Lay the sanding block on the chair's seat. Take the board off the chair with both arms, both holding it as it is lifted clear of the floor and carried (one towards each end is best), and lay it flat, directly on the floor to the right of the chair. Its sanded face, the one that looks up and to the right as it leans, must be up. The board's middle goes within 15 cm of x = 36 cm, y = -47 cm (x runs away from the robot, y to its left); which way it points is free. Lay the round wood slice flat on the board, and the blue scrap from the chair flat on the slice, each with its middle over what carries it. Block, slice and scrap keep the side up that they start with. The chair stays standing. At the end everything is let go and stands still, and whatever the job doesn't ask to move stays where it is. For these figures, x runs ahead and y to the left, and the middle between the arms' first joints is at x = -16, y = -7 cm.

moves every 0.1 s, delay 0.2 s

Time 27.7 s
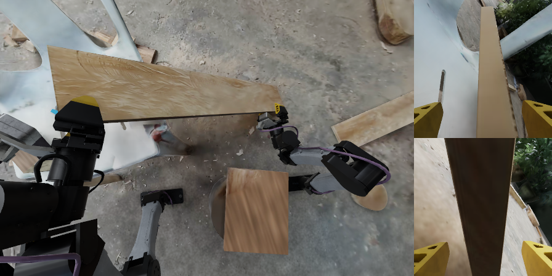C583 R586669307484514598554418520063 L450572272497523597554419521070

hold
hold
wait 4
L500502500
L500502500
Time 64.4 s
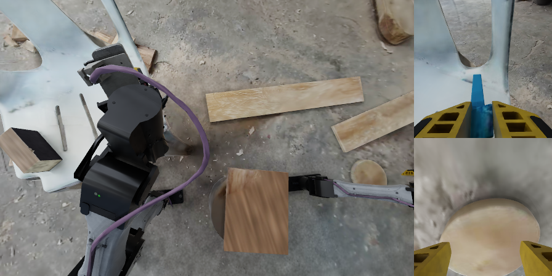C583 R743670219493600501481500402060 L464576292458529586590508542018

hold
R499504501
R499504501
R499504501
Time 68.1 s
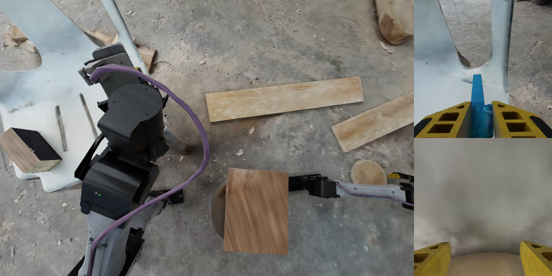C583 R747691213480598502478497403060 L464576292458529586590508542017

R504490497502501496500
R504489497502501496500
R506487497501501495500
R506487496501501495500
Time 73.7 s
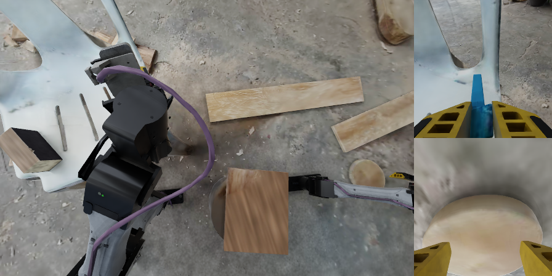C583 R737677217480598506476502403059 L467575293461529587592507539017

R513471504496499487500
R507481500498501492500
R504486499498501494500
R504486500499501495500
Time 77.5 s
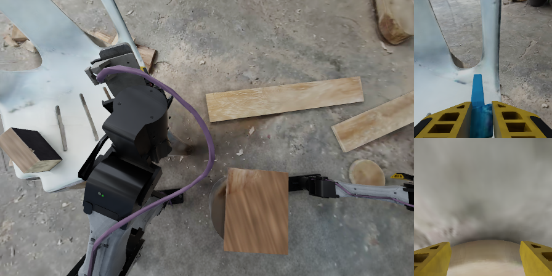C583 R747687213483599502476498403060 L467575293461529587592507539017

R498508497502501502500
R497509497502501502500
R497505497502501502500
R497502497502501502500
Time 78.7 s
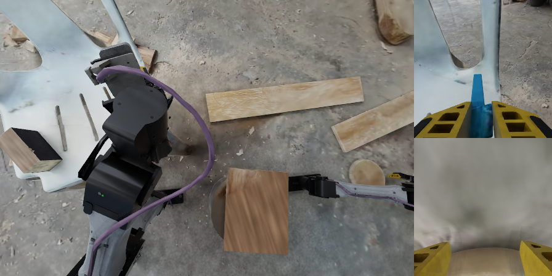C583 R746689213481598503476498403060 L467575293461529587592507539017

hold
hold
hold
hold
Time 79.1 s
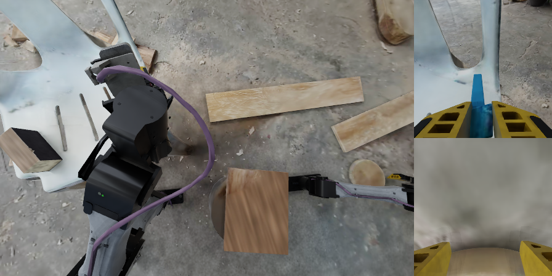C583 R746689212480598504475499403060 L467575293461529587592507539017

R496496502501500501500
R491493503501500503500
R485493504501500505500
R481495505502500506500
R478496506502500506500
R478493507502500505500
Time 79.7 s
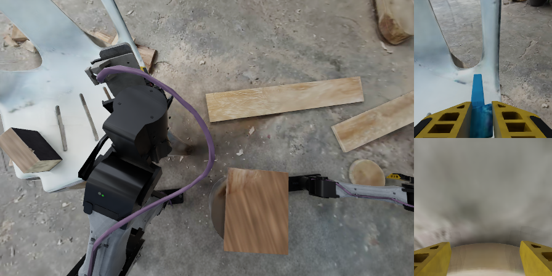C583 R743689213476597505475499403060 L467575293461529587592507539017

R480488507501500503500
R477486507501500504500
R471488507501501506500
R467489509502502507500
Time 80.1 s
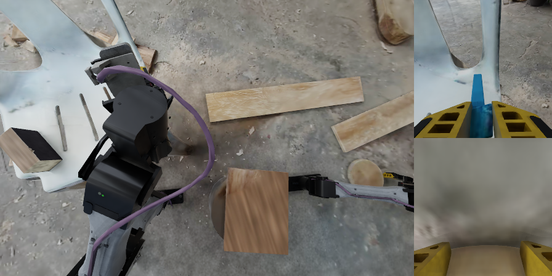C583 R738691214470595508474500403060 L467575293461529587592507539017

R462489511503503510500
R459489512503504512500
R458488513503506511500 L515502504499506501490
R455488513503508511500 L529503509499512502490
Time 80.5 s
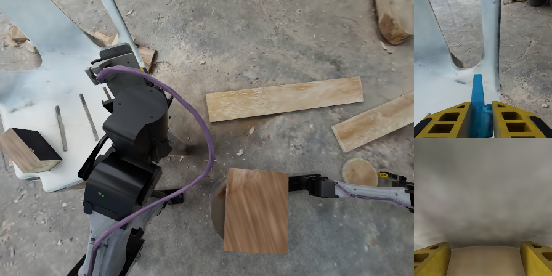C583 R729692215463592511473500404060 L467575293461529587592507539017

R454488513502509508500 L544506513498518503490
R457488513502510505500 L554507515498522503490
R461489513501511503500 L557508515498523504490
R465490512501512501500 L557508514498524504490
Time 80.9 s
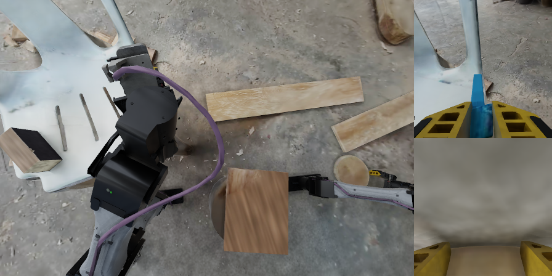C583 R715691218455588516466499406060 L476578295472531591596509526017

R469491512500513500500 L557509512498523504490
R471491511501513500500 L558510511499523503490
R474491511501513500500 L559511508499523503490
R475492510501513500500 L558512507499522503490
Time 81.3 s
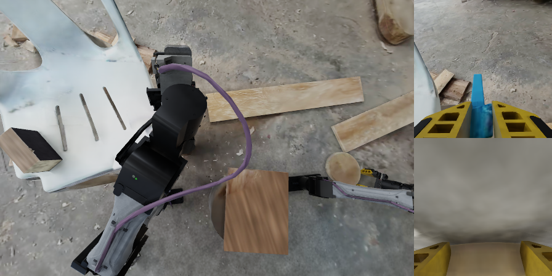C583 R705691220456587520457499410060 L493582299492534594599513504017

R474492511501513500500 L557513506499522503490
R474493511501513500500 L557515505499521502490
R474492512501513501500 L556517503499521502490
R474493512501513501500 L556518501499521502490
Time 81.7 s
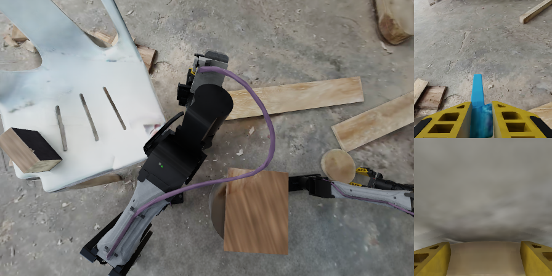C583 R698691222458588524449499414060 L510588301510538592597516483017

R475494515502510501500 L556519499499520502490
R475494517502508501500 L555519499499520501490
R475494520502505501500 L555521497499520501490
R473494524502503502500 L553522496499519501490
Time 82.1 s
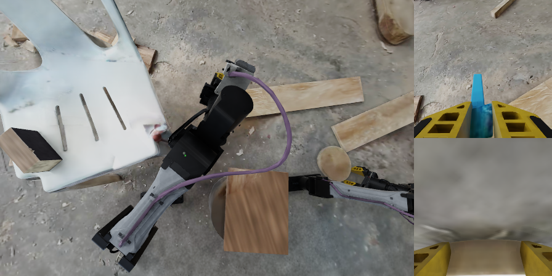C583 R692690224461588528441499419060 L525596301526543587592517464017

R469494529502501502500 L553523494499519501490
R467494531 L553524493499519500490
R465494533502501502500 L551525492499519500490
R465494533502501502500 L550526492499519500490
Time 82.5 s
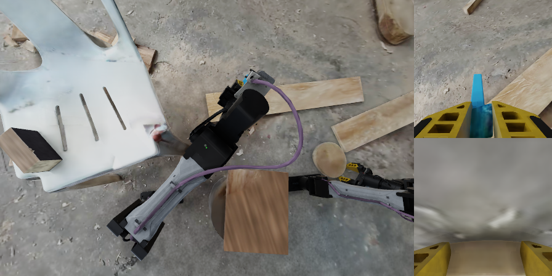C583 R685690230460587528441499419060 L540606299539547579584517448017

R465495533502500501500 L549527490498519500490
R464495533502500501500 L549528489498519499490
R464495533501500501500 L548529487498518499490
R465496532501500502500 L548530486498518499490
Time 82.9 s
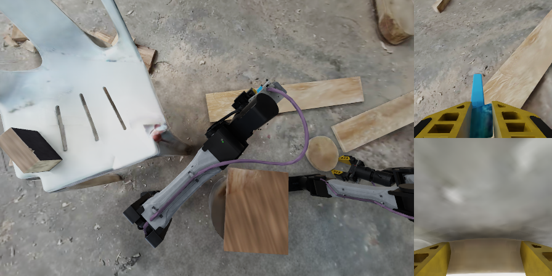C583 R676690239459588526445499417060 L553617297550552569574516435017

R465496531502499502500 L547531485498518498490
R465496531502499502500 L546532484498519498490
R464496530502498502500 L544533483498519497490
R463496530502497502500 L543532483498519497490
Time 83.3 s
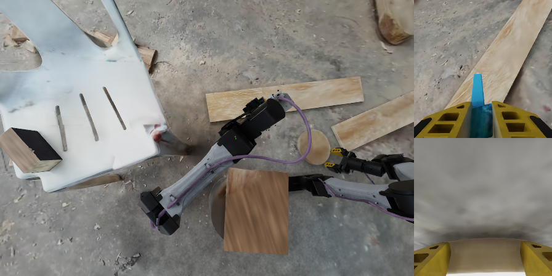C583 R666690248458588523450499413060 L566629292560556557563512423017

R463496529502496502500 L542533481498519496490
R463496529502496502500 L542533480498520495490
R463496528502495502500 L541534479498520495490
R463497527502494502500 L540535479498521494490
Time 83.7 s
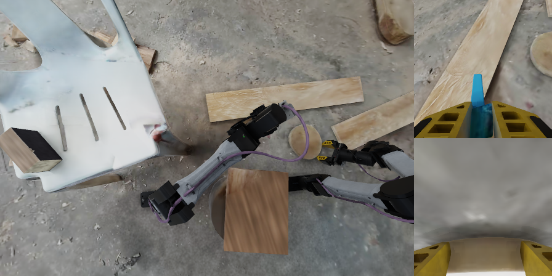C583 R656690257456588519459499409060 L577642288568559544550507414017

R462497526502493502500 L539535478498522493490
R462497525502492502500 L538535477498523492490
R462497524502490502500 L537535476499524489490
R462496524502489503500 L537536476501526487490
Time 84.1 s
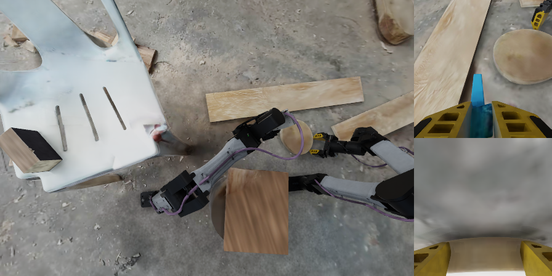C583 R646690265454588513470498405060 L586656283576558528534501406017

R463496524502488503500 L531539479502523487490
R462497524502487502500 L526540483503520487490
R462498522502486500500 L518535487503515489490
R461499520501485498500 L513528491504510491490
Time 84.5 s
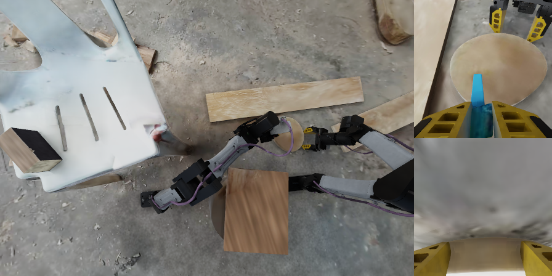C583 R635690271453588505486498401060 L594672278584553511516496401017

R465499516501487497500 L510516495504507492490
R470500512501489496500 L509509497505505493490
R481500507501495497500 L508507498504505494490
R490499504 L506510497503504496490
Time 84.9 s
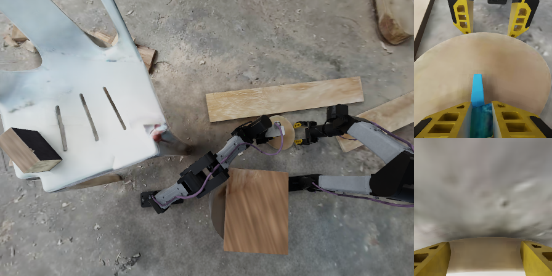C583 R624690277455589497504499400060 L595681276587549507511496401017

R495499502 L505509496502504497490
R496499502 L503507496502504498490
R496499502 L503503496502504498490
R496499502 L503501496502503498490
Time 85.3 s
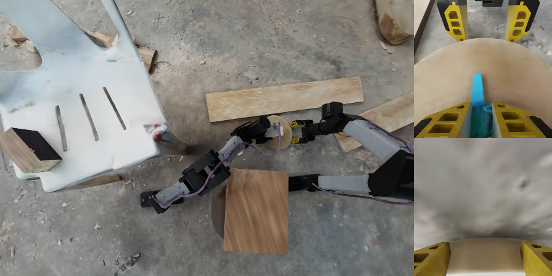C583 R622690277456590496505498400060 L596684276588548507510497401017

R496499502 L503502496502503498490
R497499502 L503502496501503498490
R498499502 L503502496501503499490
R499499502 L503502497
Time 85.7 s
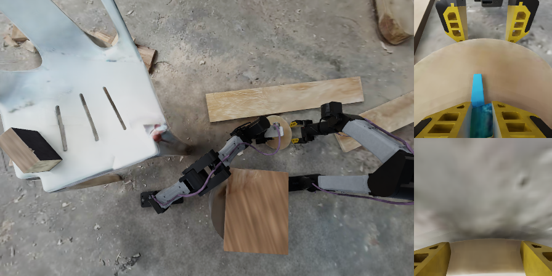C583 R622690277457590496505498400060 L596683276588547507509498400017

R499499502 L502501498
R499499502 L502500498
R499499502 L501500499
R499499501
